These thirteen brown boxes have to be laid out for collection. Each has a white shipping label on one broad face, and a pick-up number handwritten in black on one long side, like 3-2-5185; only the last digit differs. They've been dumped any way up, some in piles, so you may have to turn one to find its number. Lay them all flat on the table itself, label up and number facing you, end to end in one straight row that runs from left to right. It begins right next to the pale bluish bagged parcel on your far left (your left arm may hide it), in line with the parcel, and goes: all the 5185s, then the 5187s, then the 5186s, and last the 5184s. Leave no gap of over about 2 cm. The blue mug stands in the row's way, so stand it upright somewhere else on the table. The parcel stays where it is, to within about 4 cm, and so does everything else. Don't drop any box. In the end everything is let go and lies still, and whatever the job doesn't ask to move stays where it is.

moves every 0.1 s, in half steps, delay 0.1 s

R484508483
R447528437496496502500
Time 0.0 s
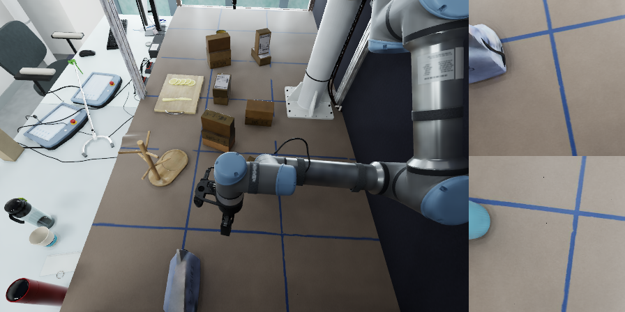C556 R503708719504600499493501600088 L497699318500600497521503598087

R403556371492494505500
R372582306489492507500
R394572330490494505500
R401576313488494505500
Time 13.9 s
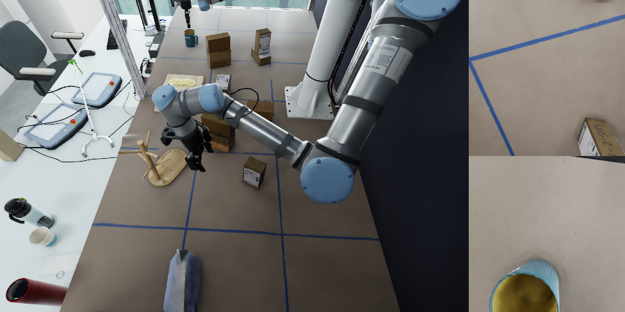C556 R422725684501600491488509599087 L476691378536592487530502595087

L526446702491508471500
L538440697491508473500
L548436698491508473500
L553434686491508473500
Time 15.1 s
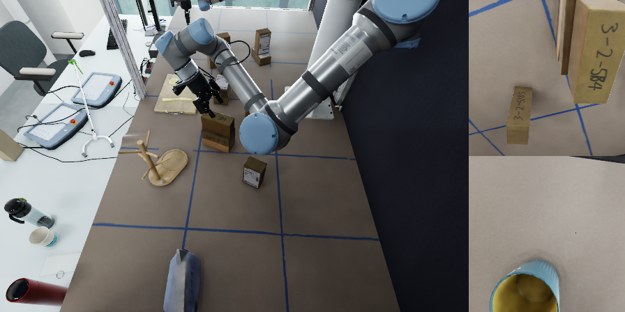C556 R422725684501600491488509599087 L486677423555581479535501594087

hold
hold
hold
L494504505
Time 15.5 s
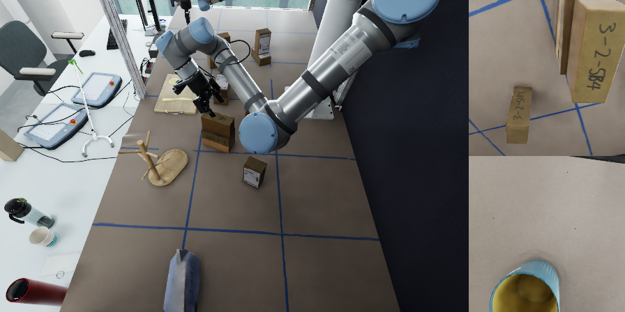C556 R422725684501600491488509599087 L486676424555581479536501593087

L480516516500500496500
L457532534499500494500
L433550557497502490500
L415564577497504488500
L405578592495504486500
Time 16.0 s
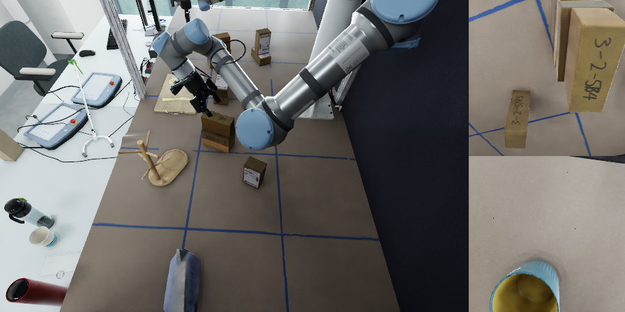C556 R422725684501600491488509599087 L480680429557579478536500593087

L404584602494504484500
L410588604494504484500
L424584600494504484500
L439578591494504484500
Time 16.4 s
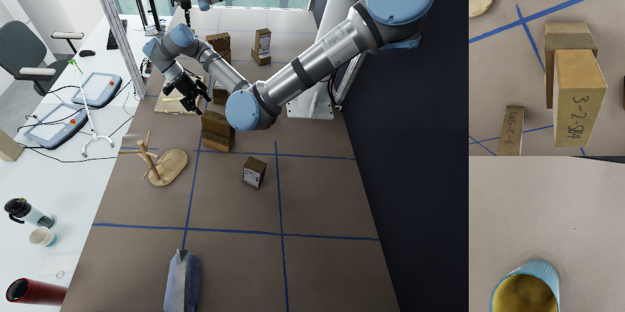C556 R422725684501600491488509599087 L469690441561575475538500593087

L453564577495504486500
L470548557497504490500
L482532536497502494500
L490520519
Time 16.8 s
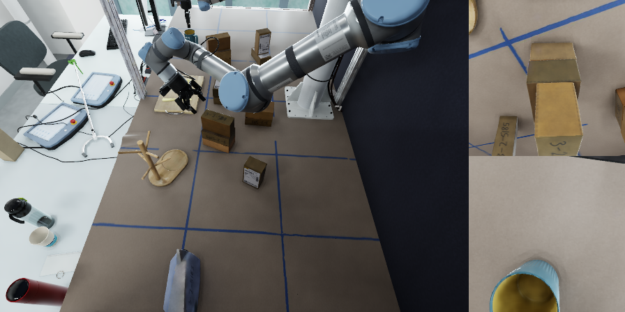C556 R422725684501600491488509599087 L464697449564572473539500592087

L495510509
L496506504
hold
hold
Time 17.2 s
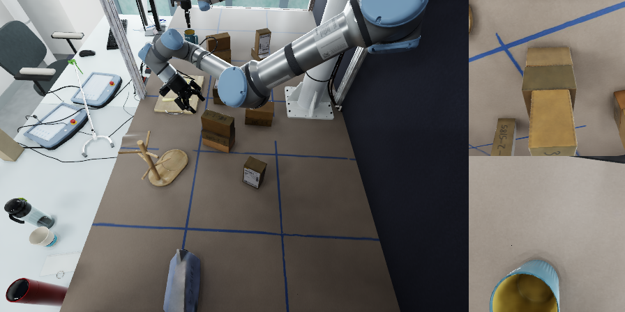C556 R422725684501600491488509599087 L463699451565571472539500592087

hold
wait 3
L506504495
L509510491
L513514489
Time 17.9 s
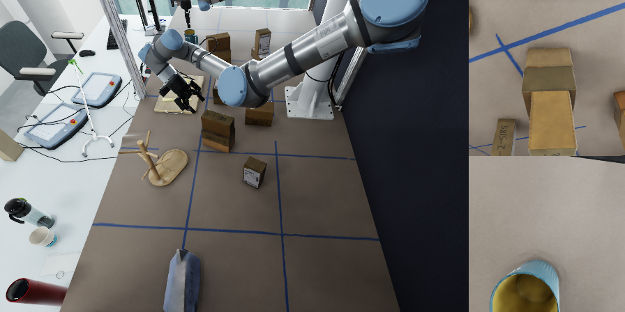C556 R422725684501600491488509599087 L463699451565571472539500592087

L517520484
L517522484
L518522484500498498500
L520524484500498498489
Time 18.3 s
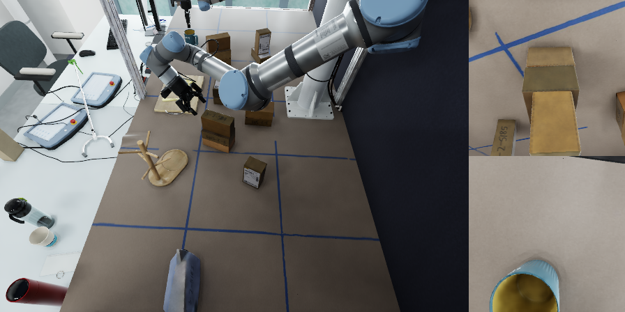C556 R422725684501600491488509599087 L465701449565571472539500592087

L523526486500498500489
L525528485500498500489
L527530487
L527530487500500500495
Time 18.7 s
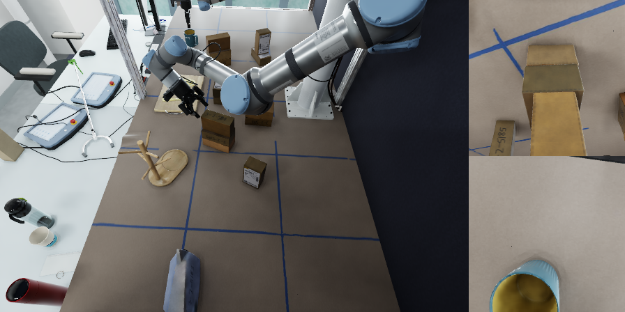C556 R422725684501600491488509599087 L467704448565571473538500592076

L527530487
L527530487
L525528487
L521522490
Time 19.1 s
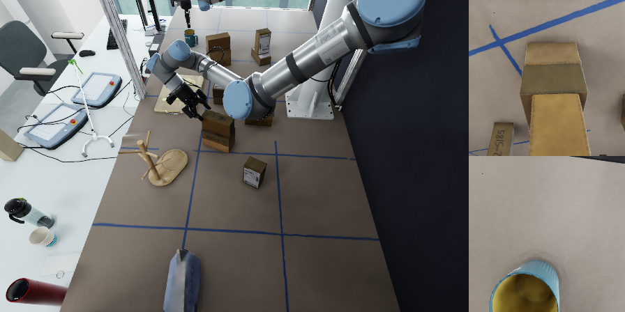C556 R422725684501600491488509599087 L470707447565571473539500592077

L517520492500500500493
L515518492500500500493
L512512495500500500493
L508508495
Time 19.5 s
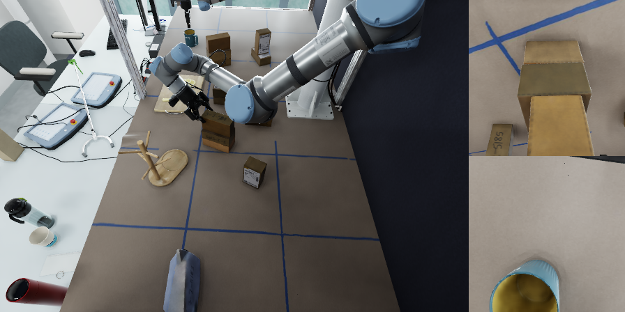C556 R422725684501600491488509599087 L472710446565571472539500592074

L506504495500500500460
L504500498500500500460
L502496498500500500460
L502494498500500500460
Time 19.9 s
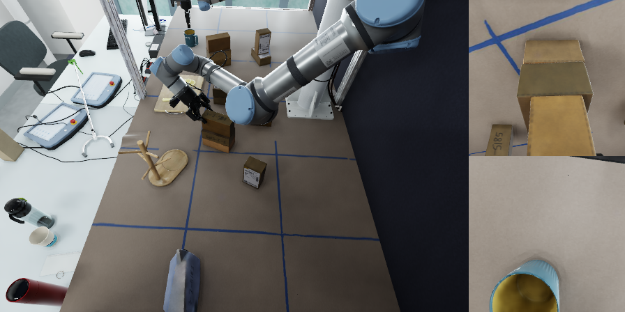C556 R422725684501600491488509599087 L473710445565571472539500592062

L502492498500500500460
L500490498500500500460
L500478498500500500460
L498468498500500500460
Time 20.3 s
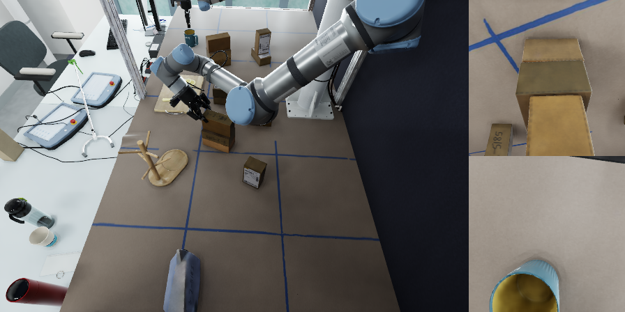C556 R422725684501600491488509599087 L473710446565571472539500592055

L498458496
L496454496
L496462498
L496472500
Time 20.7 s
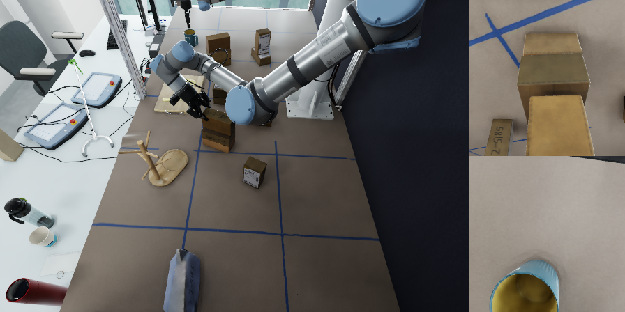C556 R422725684501600491488509599087 L474706445565570472539500592055

L496480500
L494486501
L494492501
L496496500
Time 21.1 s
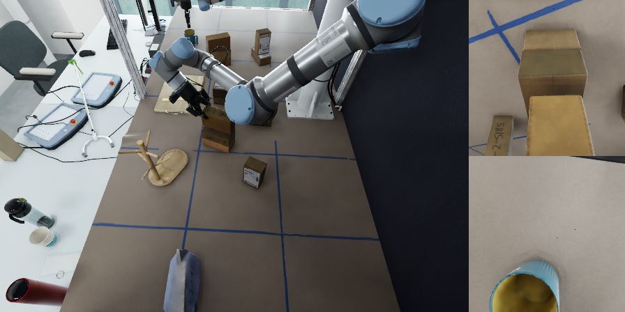C556 R422725684501600491488509599087 L473703445565571472539500592055

hold
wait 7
L497500506502504502490
L481492530505516512490
L456480567511532527490
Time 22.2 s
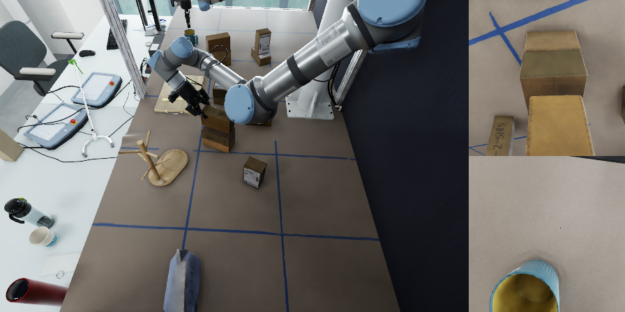C556 R422725685501600491488509599087 L472703445564571472539500592055

L427462618517552547490
L401436675525568566490
L382404729532578583490
L405414692529562569490
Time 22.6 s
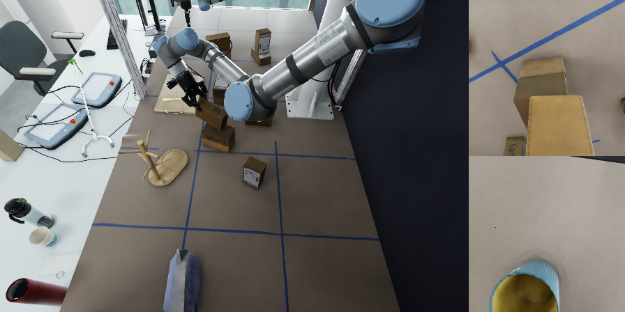C556 R422725685501600491488509599087 L463698460541584466559504581055

L406384727536562579490
L437408671528542557490
L438372705537546567490
L447340730544546574490
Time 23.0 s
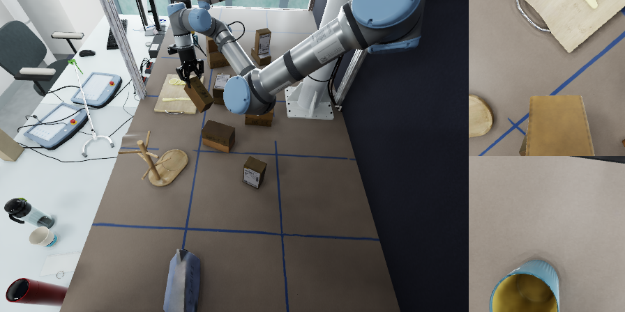C556 R422725685501600491488509599087 L453688481510595471573513568055

L463362689538536560490
L474342698542534562490
L486344680542530556490
L495364649535524547490
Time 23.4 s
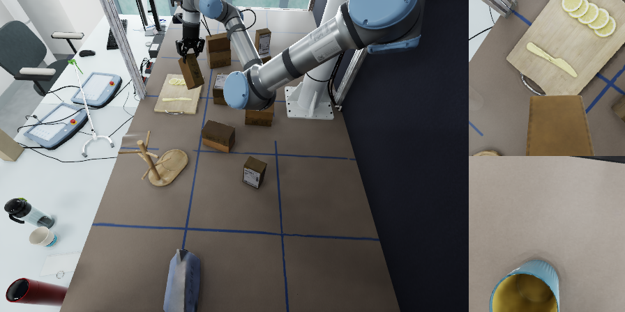C556 R422725685501600491488509599087 L447669508478597490578524557055

L499398607525516534490
L503434566516510520490
L504462538509506511490
L504480520505504506490
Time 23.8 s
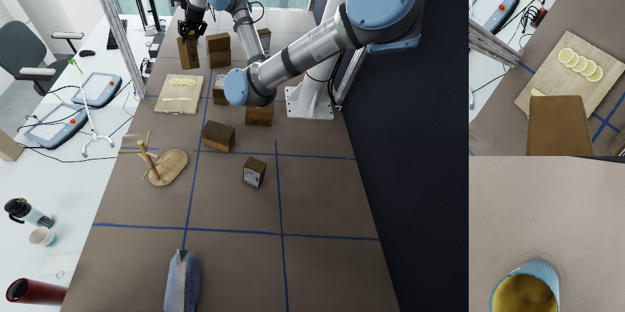C556 R422725685501600491488509599087 L447658519465594501578529555055

L503488512
L503492508
L503496506
L502498504
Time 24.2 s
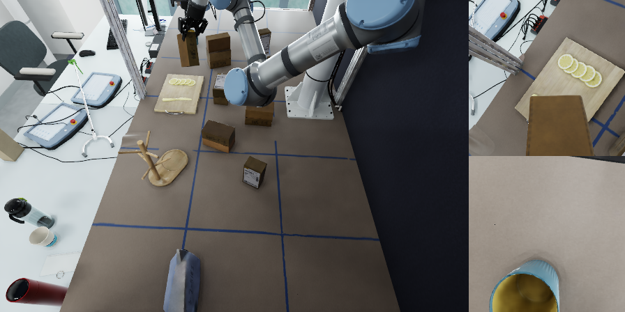C556 R422725685501600491488509599087 L447657521463593503579529555055

hold
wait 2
L500506504
L504518522504504498490
L511540551508510497490
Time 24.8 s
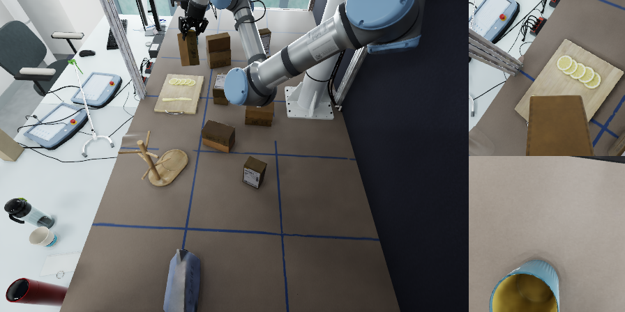C556 R422725685501600491488509599087 L447656522463593503579529554055

L521566584514518497490
L534592619520528496490
L551614650526534495490
L571636670529540493490
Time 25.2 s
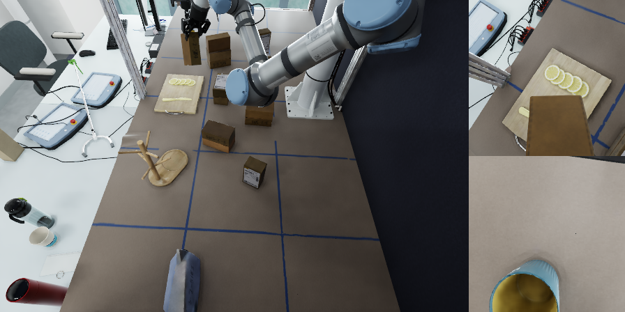C556 R422725685501600491488509599087 L450664534465593512584525549055

L595652685533546493490
L579622645527536493490
L599628647529538493490
L619632649531540493490
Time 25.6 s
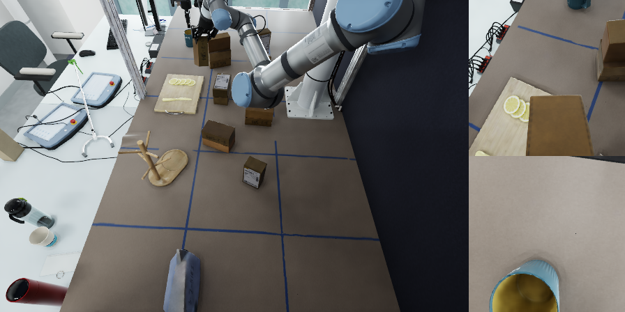C556 R422725685501600491488509599087 L459678552470591528591518538055

L647642658537544490490
L623614622529536491490
L639616621531538491490
L654614611533538491490
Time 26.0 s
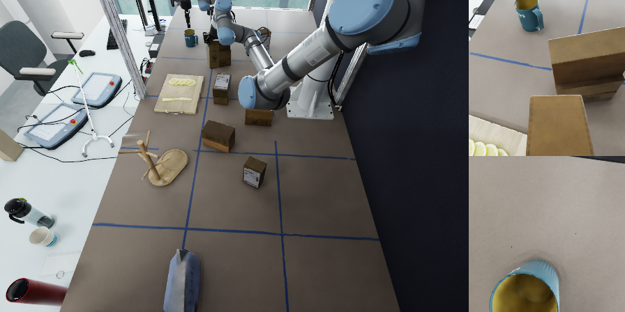C556 R422725685501600491488509599087 L476694572481586547597510522055

L672616609535540490490
L683614600537540488490
L682604586535536488490
L666588568531532491490
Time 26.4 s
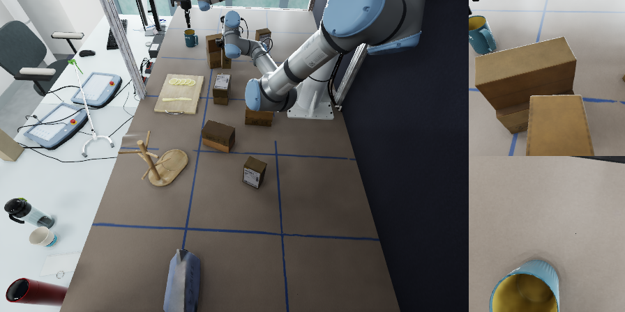C556 R422725685501600491488509599087 L496707586493579561600504507055

L640572548525526491490
L604554532518520494490
L568536515512512495490
L539524506506506497490
